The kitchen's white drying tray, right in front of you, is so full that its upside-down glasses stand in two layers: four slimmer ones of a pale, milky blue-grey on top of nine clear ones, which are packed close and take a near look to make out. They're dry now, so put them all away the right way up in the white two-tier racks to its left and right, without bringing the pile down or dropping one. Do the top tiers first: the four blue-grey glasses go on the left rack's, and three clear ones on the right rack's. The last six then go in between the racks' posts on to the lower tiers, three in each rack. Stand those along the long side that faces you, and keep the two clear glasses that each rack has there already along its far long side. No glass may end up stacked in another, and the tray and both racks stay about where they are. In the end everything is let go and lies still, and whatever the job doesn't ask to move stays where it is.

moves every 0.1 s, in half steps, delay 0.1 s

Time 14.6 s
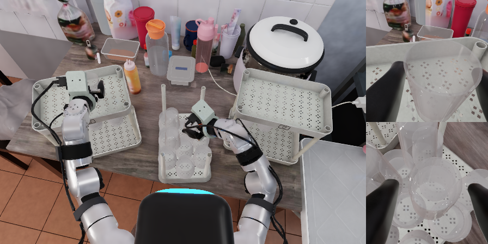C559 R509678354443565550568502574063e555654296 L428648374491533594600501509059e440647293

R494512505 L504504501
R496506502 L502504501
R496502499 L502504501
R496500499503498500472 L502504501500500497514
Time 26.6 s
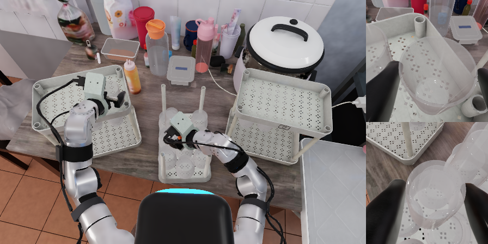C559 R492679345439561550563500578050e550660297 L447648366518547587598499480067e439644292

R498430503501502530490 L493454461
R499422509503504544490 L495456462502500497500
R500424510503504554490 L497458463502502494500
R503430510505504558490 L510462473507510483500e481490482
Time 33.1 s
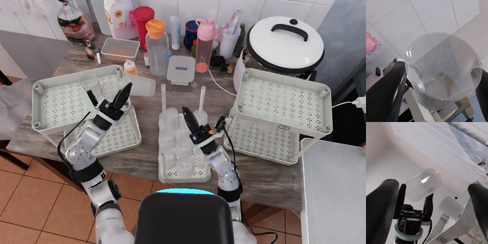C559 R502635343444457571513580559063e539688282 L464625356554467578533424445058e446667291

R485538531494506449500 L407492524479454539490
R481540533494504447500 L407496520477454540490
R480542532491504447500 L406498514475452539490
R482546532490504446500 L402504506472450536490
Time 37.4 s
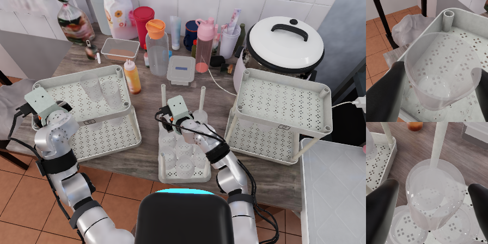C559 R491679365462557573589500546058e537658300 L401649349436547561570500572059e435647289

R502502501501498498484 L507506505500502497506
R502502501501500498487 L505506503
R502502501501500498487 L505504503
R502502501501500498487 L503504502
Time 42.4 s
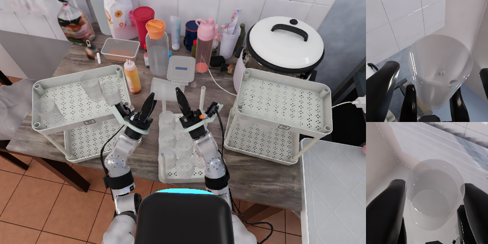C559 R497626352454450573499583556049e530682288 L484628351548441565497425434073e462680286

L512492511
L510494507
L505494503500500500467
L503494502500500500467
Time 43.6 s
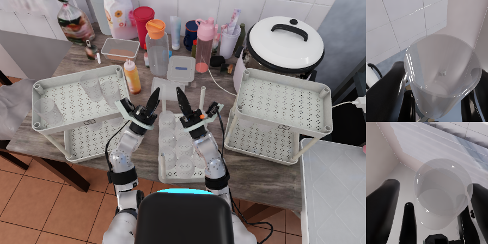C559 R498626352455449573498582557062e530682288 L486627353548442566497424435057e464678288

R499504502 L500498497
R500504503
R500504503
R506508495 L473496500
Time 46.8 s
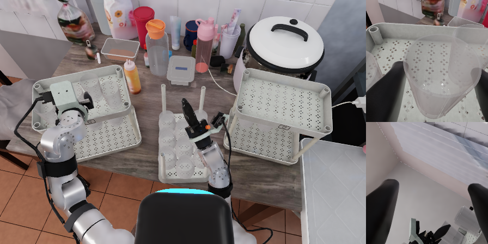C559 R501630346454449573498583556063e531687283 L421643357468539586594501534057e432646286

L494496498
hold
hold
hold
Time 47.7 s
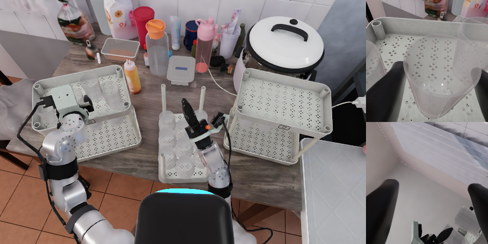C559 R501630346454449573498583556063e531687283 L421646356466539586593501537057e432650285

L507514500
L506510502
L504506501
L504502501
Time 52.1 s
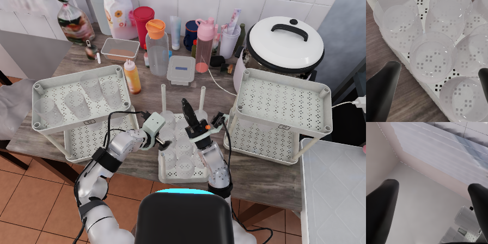C559 R501630346454449573498583556063e531687283 L484690348545574550576497435071e442656293

L500490507
L500490507
L501490508
L503490507
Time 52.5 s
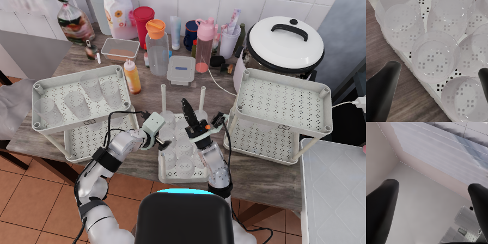C559 R501630346454449573498583556063e531687283 L484690349545574550576498435071e442655293

L501494506
hold
hold
hold
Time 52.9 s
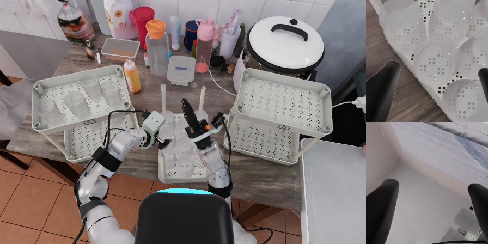C559 R501630346454449573498583556063e531687283 L484689350545573551576498435071e442656293

hold
L507518510
L514536518500500503500
L515550520
L509552521
L507542517
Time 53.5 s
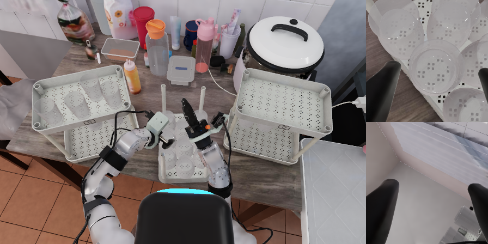C559 R501630346454449573498583556063e531687283 L487694352545573551576499435071e445658294

L503538512
L500526507
L499520502
L497514498
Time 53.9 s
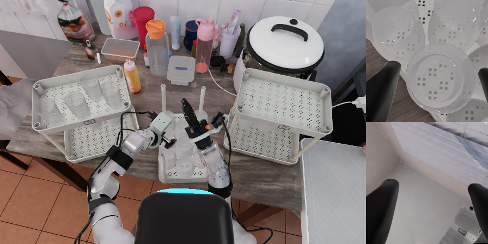C559 R501630346454449573498583556063e531687283 L489699355545573552576499435071e448659295

L500510497
L498510496499500502473
L498510496499500502473
L498508496499500502485
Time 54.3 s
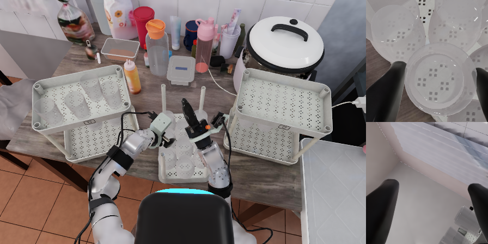C559 R501630346454449573498583556063e531687283 L489700355545573552576499435059e449660295

L498508496499500502487
L498508496499500502487
L498508496499500502487
R504502498500500497514 L497490498
R509506494500502497514 L497472498
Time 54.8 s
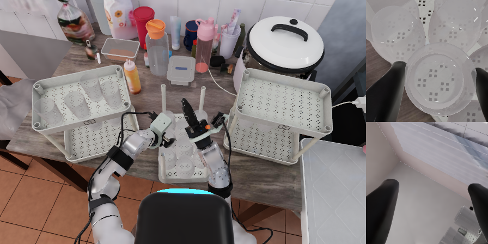C559 R501630346454449573498583556066e531687283 L489700355545573552576500435058e448660295

R515508493501502496508 L498458496496498495490
R517504493502502494500 L502442501500498486490
R520504497501504491500e507502497 L508432506505500479490
R521506498501504491500e507502497 L507428507508500479490
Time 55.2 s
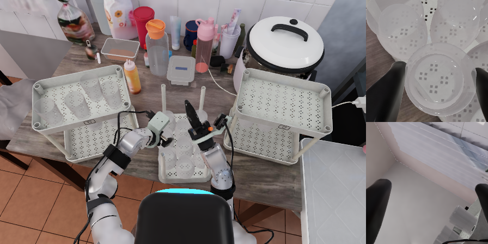C559 R504631345454451574502583556076e533688282 L487696354544574551577497437058e447658295

R528510503504506488500 L508428506507500476490
R527512504503508485500 L508426506509500474490
R530512507503510485500 L510426507508502471490
R530512509500510486500 L508426506508500471490
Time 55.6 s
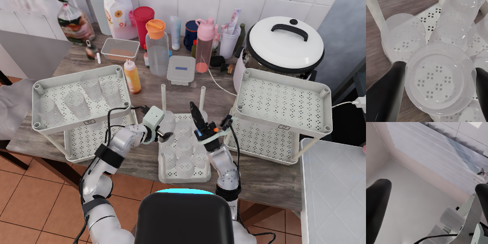C559 R508633346453453575510582557077e535688282 L487687355551567553578490438058e444656294

R531512508500510490500 L508422506509500467490
R530512507497510493500 L510414507510500463490
R527514504496510499500 L514410508510500455490
R524512500495512504500e488508489 L519404508512498449490
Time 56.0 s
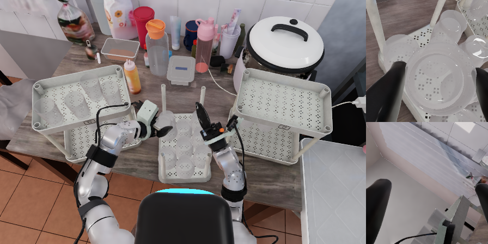C559 R513636347455457578517582555077e538689281 L487677355561557555576479438058e442655293

R525510496493510510500e480512486 L525402510512498442490
R526510494492510511500 L531398512512498435490
R525508493493508510500 L540402513511500429490
R525506493496506509500 L541408512511500427490
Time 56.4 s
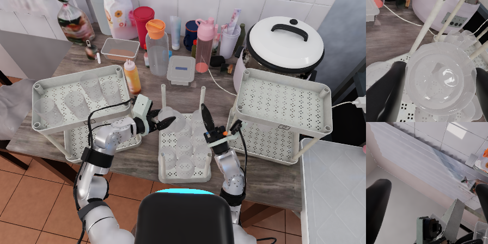C559 R517639347461459583516585550077e536690278 L491665357574533558567458439058e442658292

R522502493497504508500 L534416507509500425490e530544502
R516500494498500506500 L528420505507502424490
R511498498 L519422501506502426490
R510498500498500503500 L510422500505500427490
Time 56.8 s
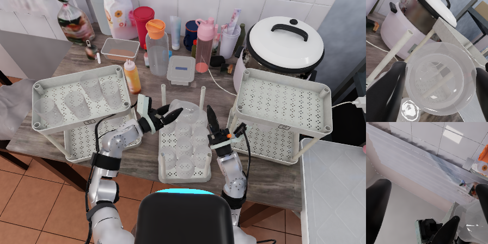C559 R520639346465459584514587548077e536691277 L498656358581501559545435439058e447666292

R505500503 L506426492502502428490
R501498506 L503428490502504428490
R497494508 L502430487504504429490
R496492509 L503432485504504432490
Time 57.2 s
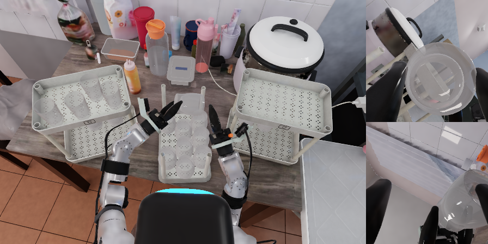C559 R521640347466460585513588546077e536691277 L500649358574471561516420442058e453672290

R493494510e483492513 L507442487506502443490
R492494511e482492512 L509448487507502453490
R494494508 L507460490505502472490
R498496503 L503470490506502485490
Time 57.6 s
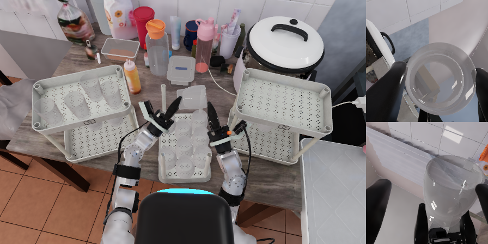C559 R520639349466459585511588546077e534690279 L501643358561451562492419442058e460677289

R496498499 L503476490507504493490
R496496499 L505478489506504495490
R497496500 L508478489506504495490
R498496499 L507478490506504495490
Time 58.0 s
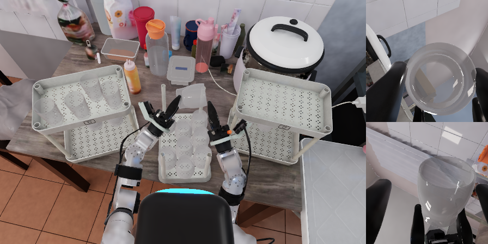C559 R520639349466460585512588546077e534690279 L501642358559449562490419442058e461677288

R498496499 L507482490505504496490
L506488492504504498490
L503492495
L504496498
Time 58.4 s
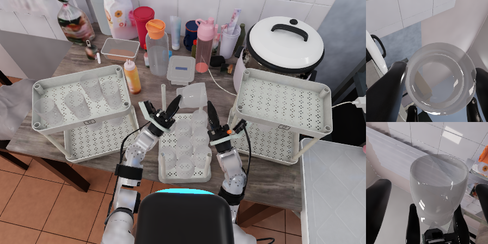C559 R520639349466460585512588547077e534690279 L501640357559446560488420441058e461677289

hold
hold
hold
R492496519498500496500
R484492536500500493500
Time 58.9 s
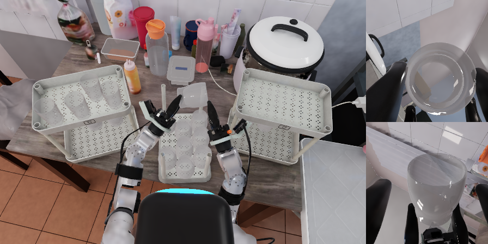C559 R520638349466459585512587547077e534689280 L502640356559446559487421440058e461677289

R479494544499500492500
R480498542
R483498530
R488498521
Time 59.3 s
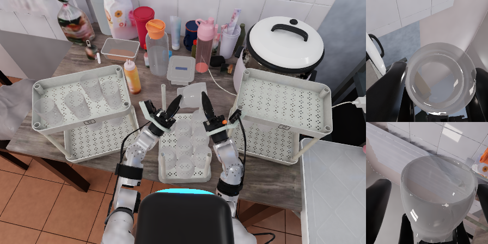C559 R516636356464461584516587547077e534686284 L502640356559446559487421440058e461677289

R492500511
R494498508
R498500503500500500478
R499498502502500501478
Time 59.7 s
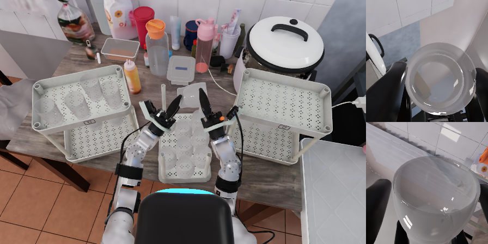C559 R515636358464462585516587546073e533685286 L502640356559446559487421440058e461677289

R500498500502500501487
R500498500502500501487
R500498500502500501487
L500500500500500500514
L500500500500500500514
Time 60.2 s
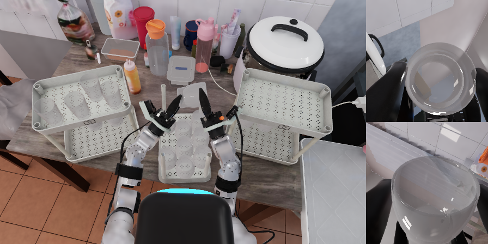C559 R515636358464461585516587547069e533685286 L502640356559446559487421440060e461677289

L500502500500500500510
L497504500
L497504500
L499504502
L499506502
R520492500 L481518489
R543488501 L464532474
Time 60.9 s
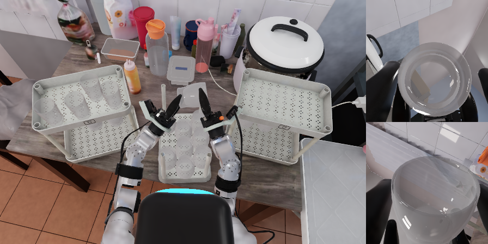C559 R515636358464462585517587546069e534684286 L501640356559445559487421440071e460677288

R564484506497506490490 L464530467504502508500
R572482512494512484490 L472520467511506513500e478512479
R573484522494520471490 L490524476516510526500e475498494
R572486530492526463490 L504534481519510538500
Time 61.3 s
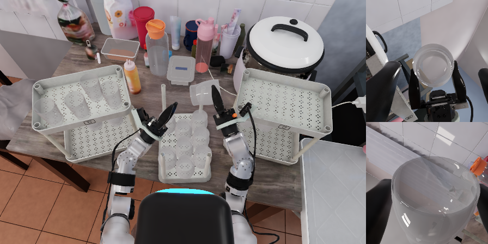C559 R526634359465465587526586544069e541682288 L496645351563447556490422438071e456680284

R574490533491530457490 L515546486522512552495
R576494535490534456490 L525550486525514557495
R576498532488534455490 L524558490525514562500
R574498531488534455490 L521562491525514562500
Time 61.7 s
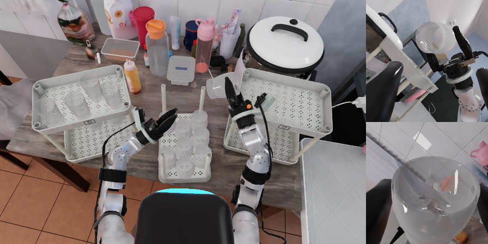C559 R538631364473477594554577534069e550674291 L498652348581461544506432427067e450676286

R580500525487536454490 L507564493525512565500
R584502523485536455490 L497564493525512565500
R587504516483536456490 L482564494525512565500
R591504511481536457490 L473564493525514562500
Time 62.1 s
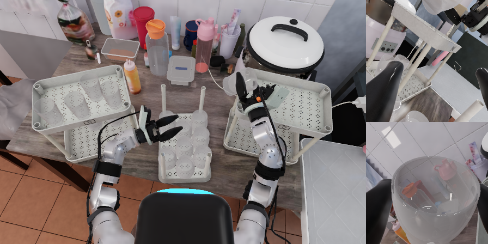C559 R550632369487491599579559516069e557666292 L500662346594490531522449417067e446669289

R593502505477536459490 L460562491525518562500
R594500499475538460490 L453562486523520561500
R597502495473538461490 L445558480523524561500
R598504494473536461490 L443554477521526560500
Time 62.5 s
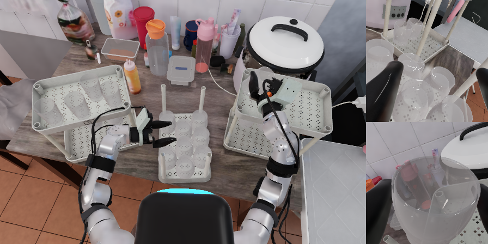C559 R563632369504506600593537494069e562658291 L493673343596522519525471408067e442663290

R595508491474534464490 L444550475521530557500
R590510488474534467490 L447548474522532555500
R577518489478530472490 L456546479520528548500
R567522489482526477490 L464542482517524542500
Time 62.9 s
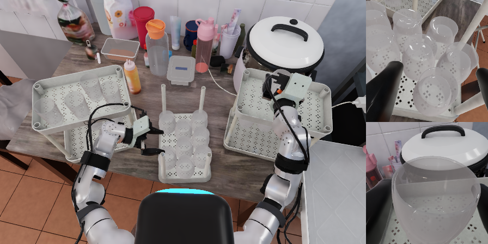C559 R576634369524518595596513474069e565650290 L485682337586551505512488401067e439659290

R551528490488520482490 L484534488514518532500
R539528491495518487490 L493528495513512524500
R529512491500512493490 L495514504508504513500
R523490492505510496490 L495504507507500505500
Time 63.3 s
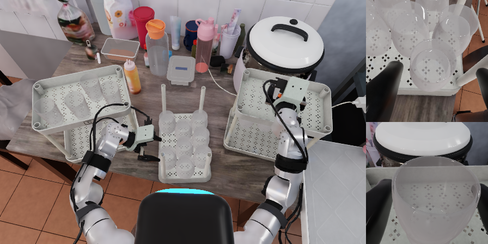C559 R581642368533525591594500466069e566651289 L483689333576565498501496400067e439658289

R520480492506508499490 L496498509
R522482493506508499490 L496494509
R522482493506508499490 L494496508
R522480493507508500490 L493496510
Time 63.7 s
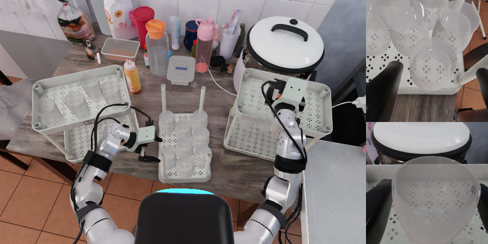C559 R582643368534524591594498466069e566652289 L483689333575566498500497400067e439658290

R517484493506508502490 L494494508
R511488495 L495496507
R507494497 L498496503
hold
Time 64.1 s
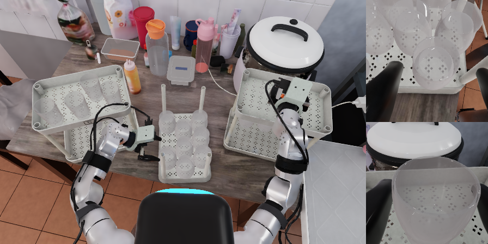C559 R584641367537522590593500462069e566651289 L483689334575566499501498400067e439658290

hold
hold
R500510500 L510518500
R499520502502500497490 L522538501503500500500
R498530503 L531552498
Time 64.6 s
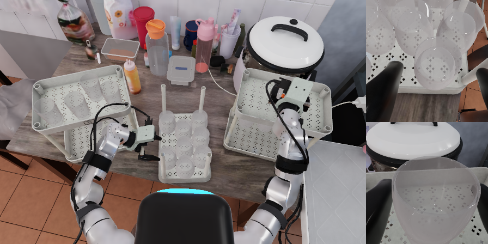C559 R584641367537522590592500462069e566652289 L483690335575566501502499400067e439659290

R496532502 L531554498503500500500
R494526501 L524544497
R494522501 L520536497
R494514501 L515524496
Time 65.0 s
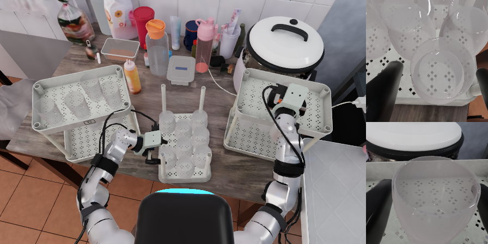C559 R585647367537521590592499462069e567656288 L488698335575566502503501400067e441663290

R494512501 L511518495
R494508501 L506512495
R496506502 L505510493
R496506502500500500514 L505508493497502500478
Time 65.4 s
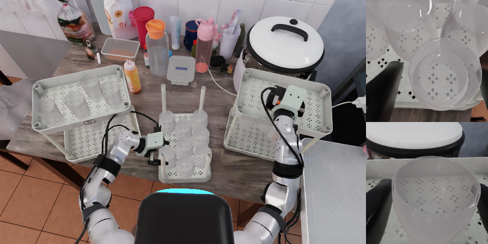C559 R584648367537520591592499462069e567658287 L489700335575566503503501400067e442664290

R497506500499500502509 L505508493497502500478
R497506500499500502507 L503508495497502500487
R496514499 L503506495497502500487
R497512500 L503506495497502500487
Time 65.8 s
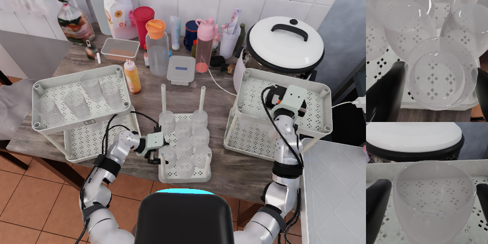C559 R584647367538519591592500462076e567658287 L489700335575566502502501400058e443664290

R497510500 L503506495
R494500488 L502488497
R489488477 L501470496497500498490
R483476468 L500456497496498492490
